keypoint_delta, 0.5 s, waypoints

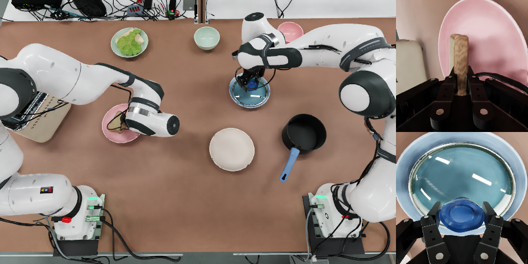R 242 981 604, 14 96 -23, 86 0 51, 62. L -340 981 416, -71 64 29, 59 77 -25, 14. Camera 1033, -1 93 36, 100 1 0

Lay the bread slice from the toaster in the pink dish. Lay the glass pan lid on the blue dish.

R499504502513500511483500493 L504498503503504500497497501
